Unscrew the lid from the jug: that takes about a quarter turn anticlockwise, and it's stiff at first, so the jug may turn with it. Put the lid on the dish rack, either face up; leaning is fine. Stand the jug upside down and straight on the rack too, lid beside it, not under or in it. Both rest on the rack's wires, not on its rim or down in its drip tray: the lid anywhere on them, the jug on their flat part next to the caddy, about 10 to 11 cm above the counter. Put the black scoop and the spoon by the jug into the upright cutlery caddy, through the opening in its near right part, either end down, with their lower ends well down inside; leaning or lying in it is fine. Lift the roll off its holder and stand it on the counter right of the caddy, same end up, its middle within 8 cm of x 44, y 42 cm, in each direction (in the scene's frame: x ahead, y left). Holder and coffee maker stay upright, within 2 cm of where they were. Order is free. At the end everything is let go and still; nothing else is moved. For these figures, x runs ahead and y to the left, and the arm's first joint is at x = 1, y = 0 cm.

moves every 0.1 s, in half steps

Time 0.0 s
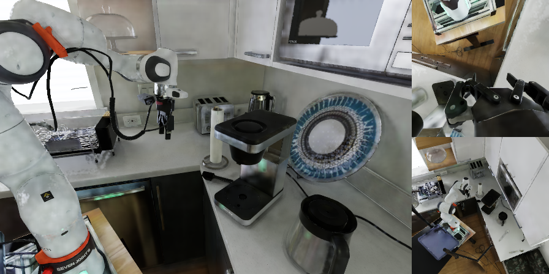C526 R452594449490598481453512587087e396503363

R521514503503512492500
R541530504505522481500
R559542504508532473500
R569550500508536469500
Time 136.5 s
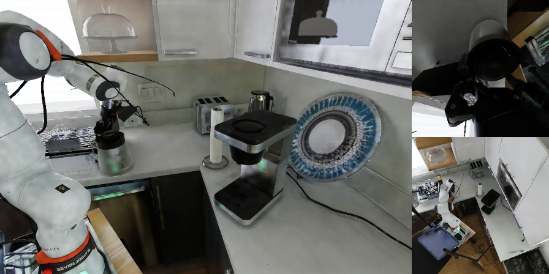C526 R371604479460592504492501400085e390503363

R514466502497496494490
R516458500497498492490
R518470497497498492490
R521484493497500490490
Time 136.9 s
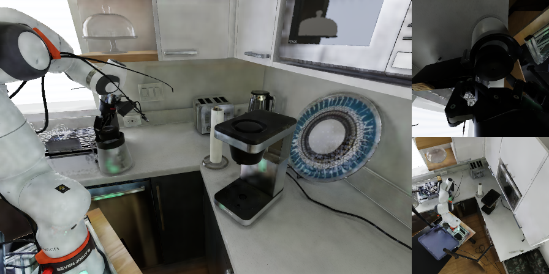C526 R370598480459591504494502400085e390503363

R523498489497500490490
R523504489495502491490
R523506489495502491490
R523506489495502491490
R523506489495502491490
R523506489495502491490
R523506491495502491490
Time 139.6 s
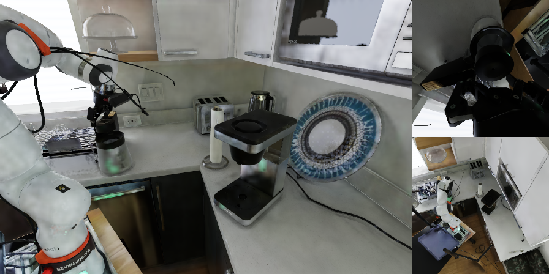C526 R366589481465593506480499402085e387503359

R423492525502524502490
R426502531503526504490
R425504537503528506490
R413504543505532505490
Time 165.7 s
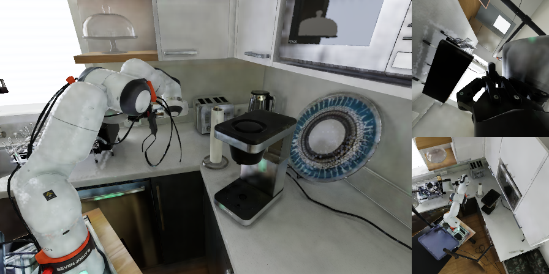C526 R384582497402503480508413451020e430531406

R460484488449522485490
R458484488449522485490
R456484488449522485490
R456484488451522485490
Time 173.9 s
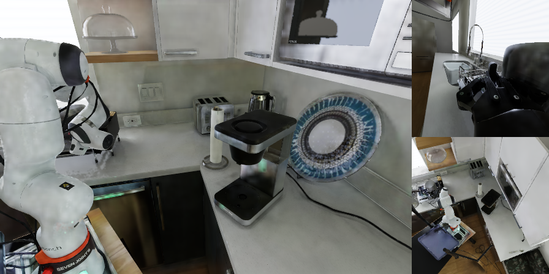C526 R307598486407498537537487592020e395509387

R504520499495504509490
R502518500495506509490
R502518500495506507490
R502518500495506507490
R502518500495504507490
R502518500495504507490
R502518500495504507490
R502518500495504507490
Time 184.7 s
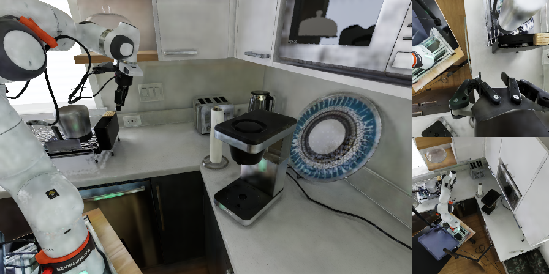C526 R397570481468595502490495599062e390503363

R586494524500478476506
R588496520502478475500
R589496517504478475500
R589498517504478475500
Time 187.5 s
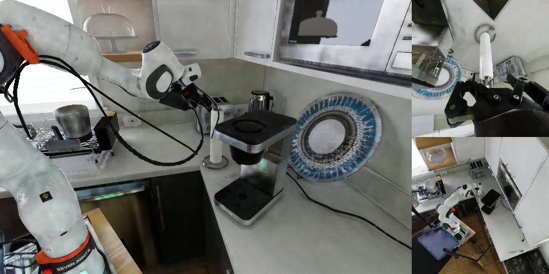C526 R497569470546576547428500569087e392503354

R525528535506492497500
R523526535504494497500
R521522533504494497500
R521516531504494497500
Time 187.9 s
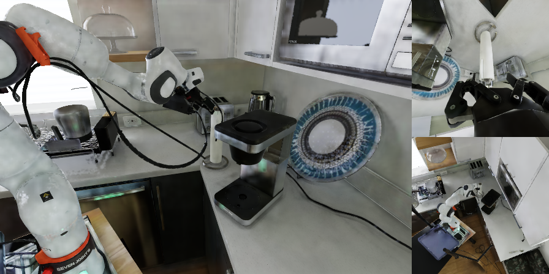C526 R499573472546575548427501568087e395503356

R523514531504496499500
R523512531504496499500
R523512531504496499500
R518510530504496499500
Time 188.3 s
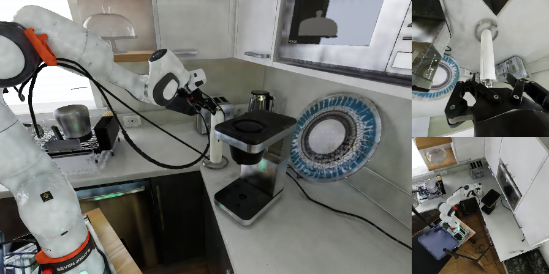C526 R501574473546574549426501568087e396503358

R514508526504496499500
R512506525
R509504523
R507502521
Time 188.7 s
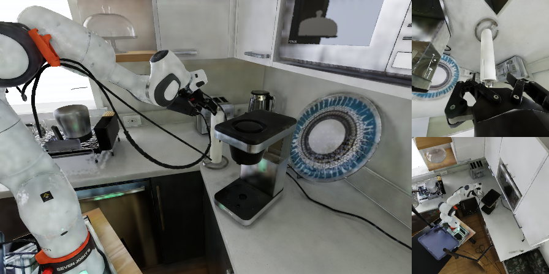C526 R502575474546574549426501567087e397503359

R507502521
R507504521
R507504521
R507504521
R507504521
R507504521
R507504517
R506504513
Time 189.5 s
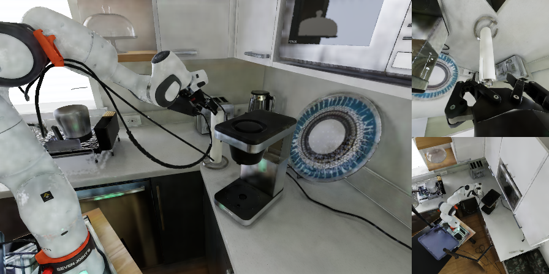C526 R502575476545574550425500567087e398503360

R503502508
R501500504
hold
hold
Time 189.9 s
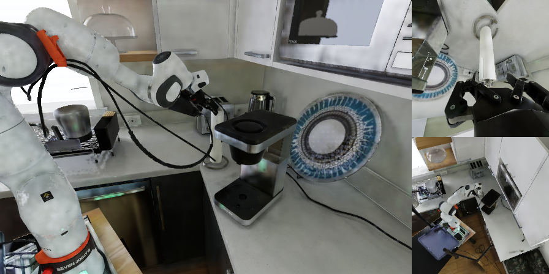C526 R503575477545574551425500566087e399503361

hold
R512514514
R524528527
R535540535
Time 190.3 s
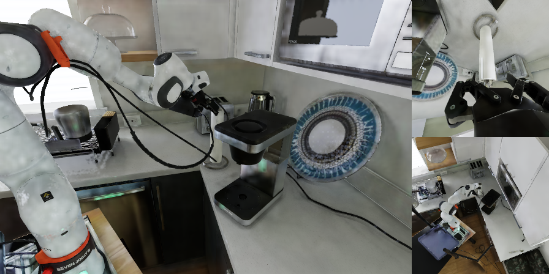C526 R504577478545573551425500566087e401503362

R540542537
R537538535
R530524524
R525516519
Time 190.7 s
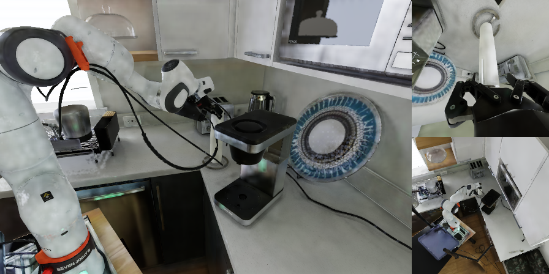C526 R508583483545574551425500566087e407505368

R522512515
R520510511
R520512509
R520512509
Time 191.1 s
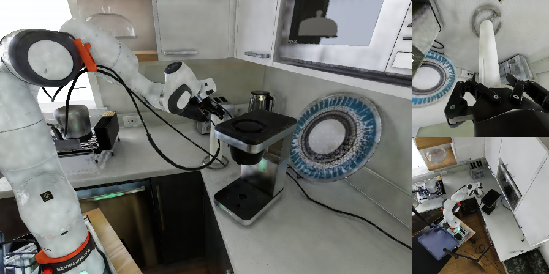C526 R510584485544574551425499566087e409506371

R520512509
R520512509
R517508506
R512504502
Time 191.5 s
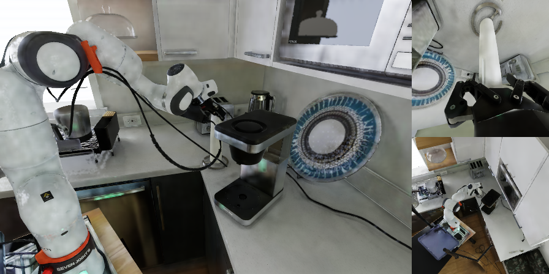C526 R511586487544574551425499566087e411506372

R510502499
R508500497
R507498495
R507498495
R507498495
R507500495
R507500495
R505500495
R505500495
R505500495
R505500495
R505500495
R505500495500502498460
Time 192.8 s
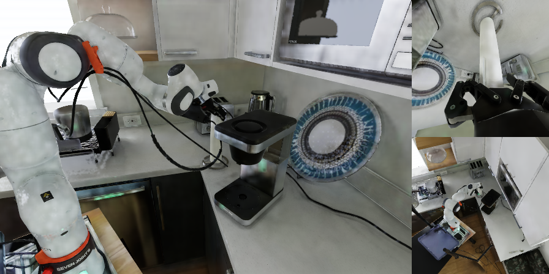C526 R512586487545573551425499566087e411506373

R503500495500502498460
R502500498500502498460
R500502498500502500460
R498502500500502502460
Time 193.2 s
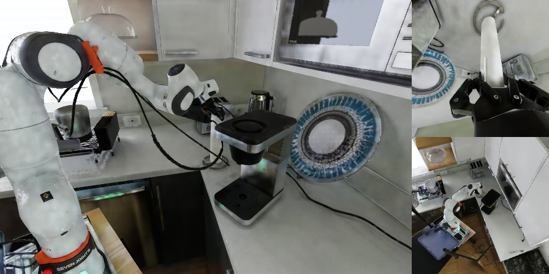C526 R513586486545573551425501566059e411506373

R498504498500502502460
R498504498500502502460
R498504498500502502460
R498504498
R498504498
R498504498
R498504498
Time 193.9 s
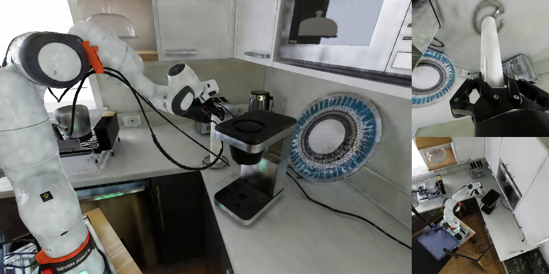C526 R513586486545573551425501566058e411506373

R496484499
R494466499
R494446499
R493428497
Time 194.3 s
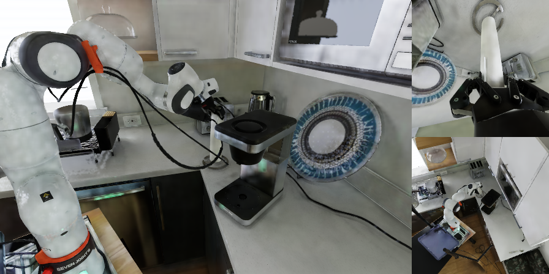C526 R513584487545573551425500566058e411506372

R491414493
R489406492
R489398492
R489392492
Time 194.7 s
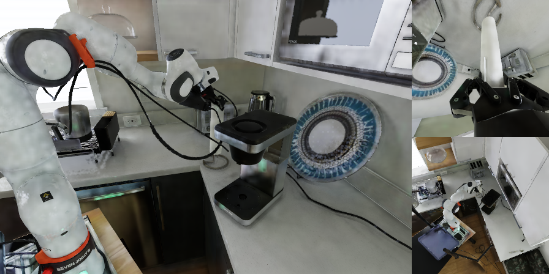C526 R513571487546573551425500566058e408505369

R491384491
R491380491
R491378491
R493376491
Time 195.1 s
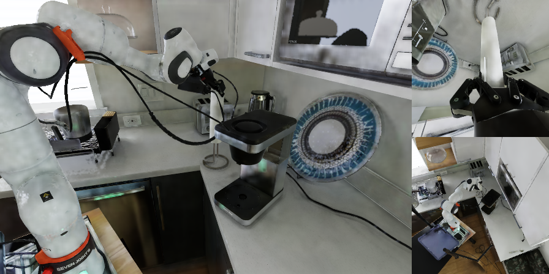C526 R512557487546572551425500566058e405504367

R493376493
R493378493
R493378495
R493378495
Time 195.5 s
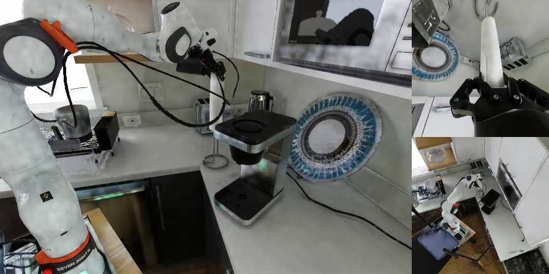C526 R512539487546572551425500566058e404504365

R495378495
R495378495
R497378496
R500380500
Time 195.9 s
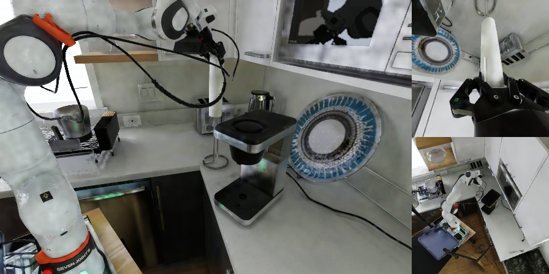C526 R511519485546572552425500567058e404504366

R503382504
R505382505
R505416507
R507448509
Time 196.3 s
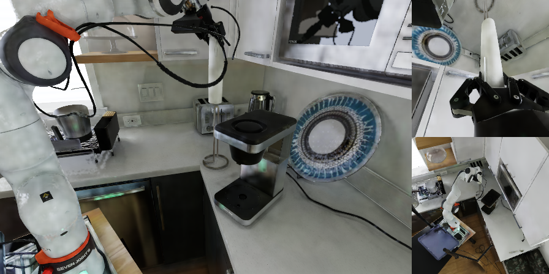C526 R511504485545573552425499567058e407505368

R505478509
R505492507
R501494504
R498492502
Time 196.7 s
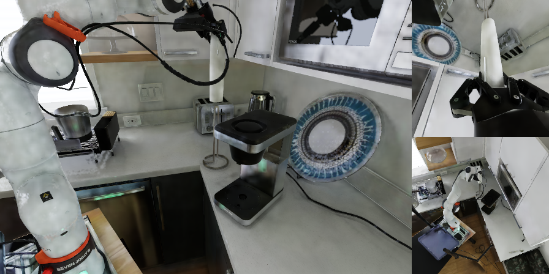C526 R512504486545573552425499567058e409505370

R496490499
R494490499
R494490499
R494490499
R494492499
R494492499
R494492499
R494492499
R464498503498496500490
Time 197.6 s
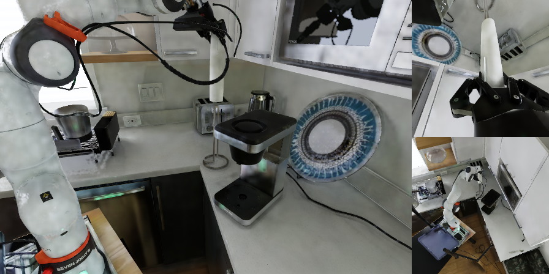C526 R512503486545573551425500567058e409505370

R437504509498490500490
R411512513498484500490
R420514506498486500490
R411518499498486500490
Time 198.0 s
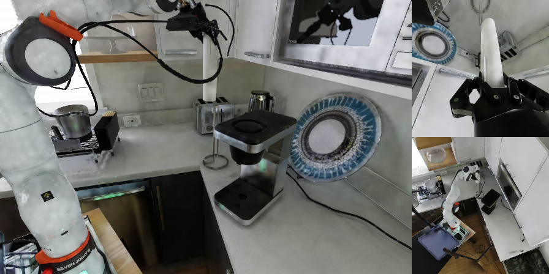C526 R503504490542573553422500563058e406505369

R407520497500484500490
R397524499500480500490
R415520496502484500490
R413520499504482499490
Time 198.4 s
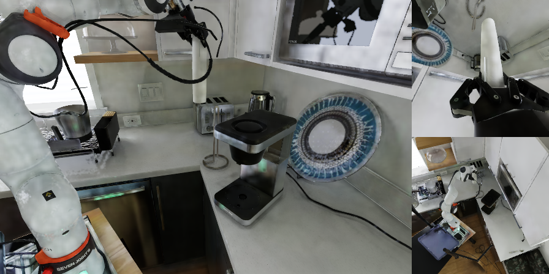C526 R492506491539575554419501558058e401504365

R409522501504480499490
R400526505504478499490
R417522502506482499490
R415526502506482499490
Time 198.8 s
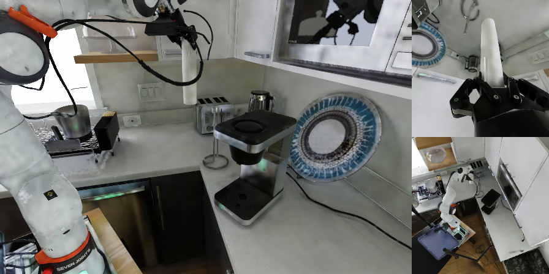C526 R481508493536575556415501553058e398503362

R413530501506480499490
R404536504504478499490
R421530499504482499490
R423534499506482499490
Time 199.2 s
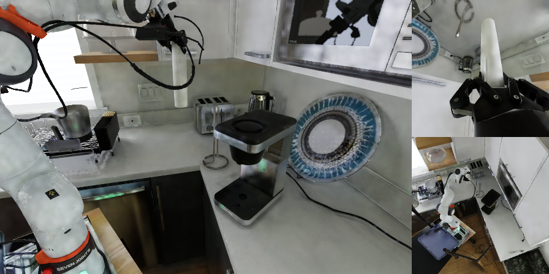C526 R469512495531575558411501546058e393503358

R421542501506482499490
R413550503506482499490
R429542500506484499490
R431548498506486499490
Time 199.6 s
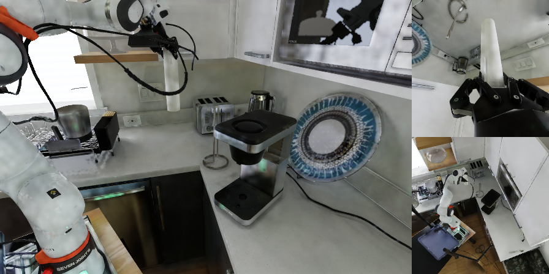C526 R459518498528575560409501540058e390503354

R431554498506486501490
R425562501506484501490
R439550497506486501490
R441554496506488499490
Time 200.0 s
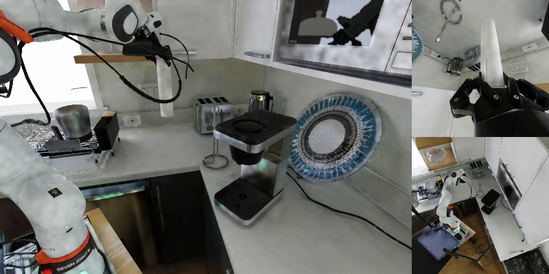C526 R450526500524575562407501536058e388503352

R443560496506488499490
R435570497506488499490
R449558495506490501490
R447560494506490501490
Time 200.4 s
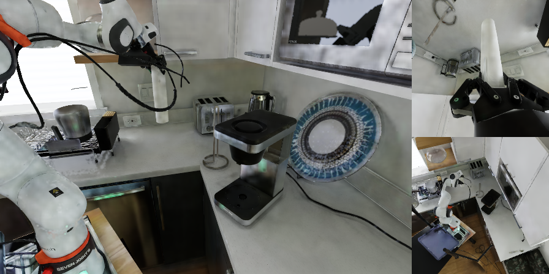C526 R443534502522575563405501532058e387503351

R447562494506490501490
R439570497506488499490
R450554493506490499490
R450556493506490499490
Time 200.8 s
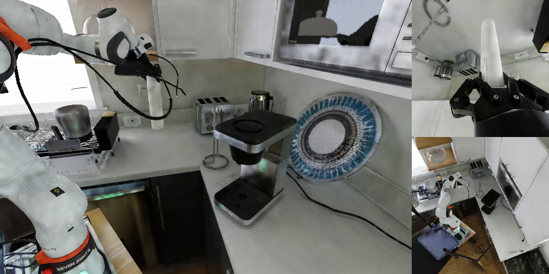C526 R435544504519575563404501528058e386503350

R449558493506490501490
R441568496506488501490
R452554493506490499490
R453556495506490499490
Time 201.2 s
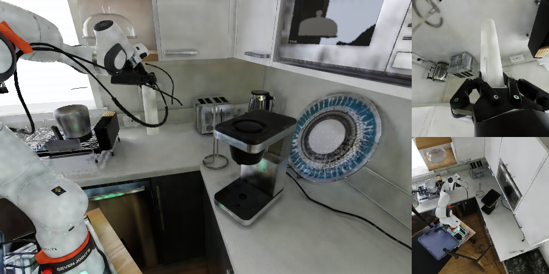C526 R428552505517575564403500524058e385504350

R451560499506490499490
R446570502506490501490
R458556500506492501490
R456560502504492501490
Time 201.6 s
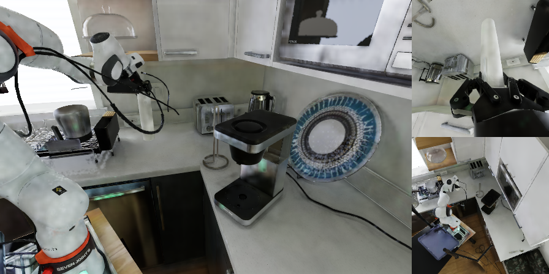C526 R420561506514575565402501520058e385504351

R454562503504492501490
R446572506506490501490
R458558504506492501490
R458562504504494501490
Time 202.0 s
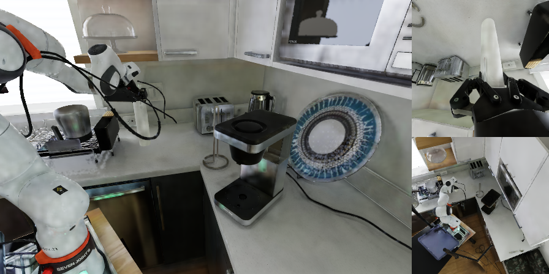C526 R412571508511575566401501515058e386503354

R462560504504494501490
R462558504504494501490
R468552501506496501490
R477546497506498501490
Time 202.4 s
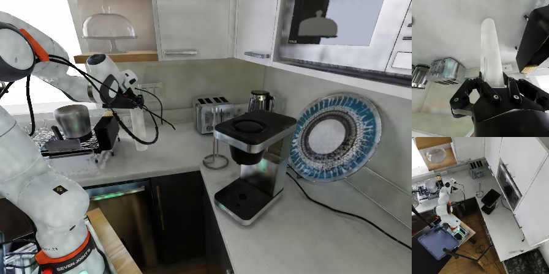C526 R406579510508575566401501512058e387503358

R487542496
R495536493
R501532492
R505522491
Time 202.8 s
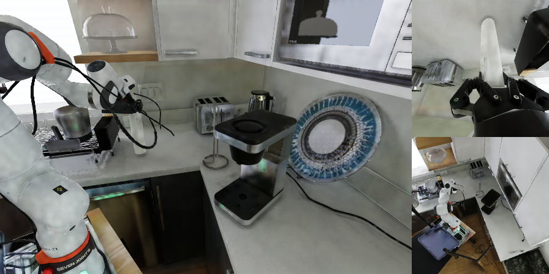C526 R404584511507574566401500511058e388503360

R509518491
R511518490
R511520490
R512522488
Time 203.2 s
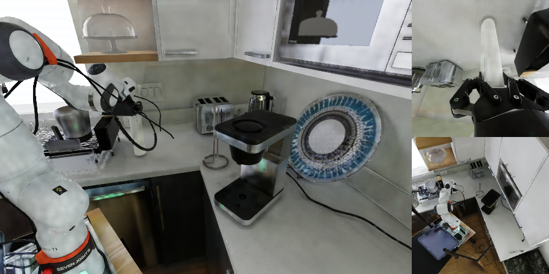C526 R403586511507574567401500511058e388503361

R512520488
R512514488
R513508490
R512506488
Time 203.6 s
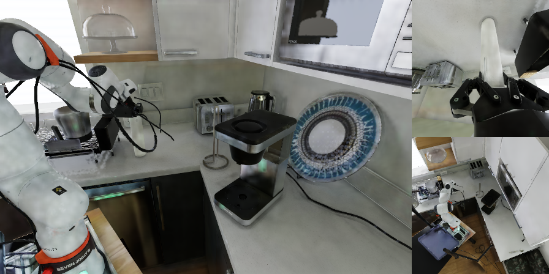C526 R403588511507574567401499511058e388503362

R512506488
R512506488
R512506488
R512506488
R510506488
R508506489
